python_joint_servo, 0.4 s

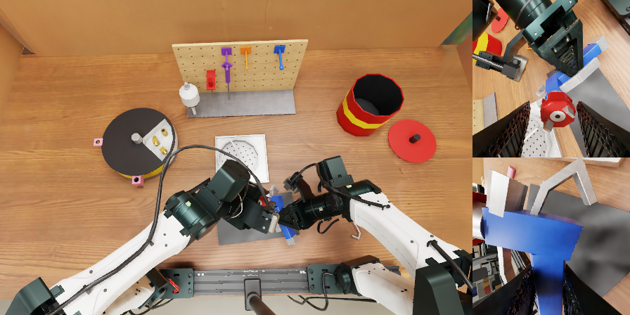R joints 13 78 30 -38 -46 -11, 155 -89 63, -12 72 -69, 38 -61 -70, 28. L joints -46 75 43 -21 20 66, 186 -29 131, 14 -65 -74, -84 31 -44, 57. Camera 68 26 801, 34 0 -94, -3 -100 -1
right.servo_j([0.231, 1.367, 0.519, -0.659, -0.808, -0.194])
right.gripper.move(0.028)
left.servo_j([-0.805, 1.301, 0.747, -0.368, 0.355, 1.144])
left.gripper.move(0.057)

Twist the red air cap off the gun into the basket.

right.gripper.move(0.000)
left.servo_j([-0.802, 1.303, 0.735, -0.370, 0.356, 1.147])
left.gripper.move(0.056)
